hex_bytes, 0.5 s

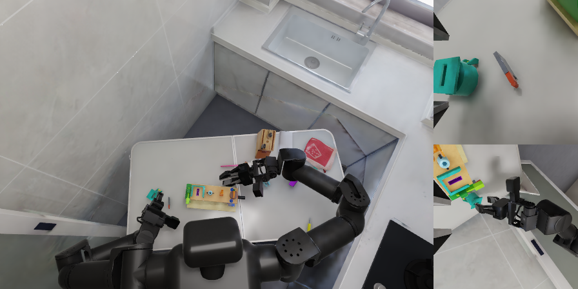R 29 1060 237, -91 37 -17, -40 -76 52, 27. L -316 1286 186, -18 83 53, -54 36 -76, 69. Camera 1373, 0 93 35, 100 0 0

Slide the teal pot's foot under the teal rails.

800800800800800800BB47BB81F8A562076D86E59E
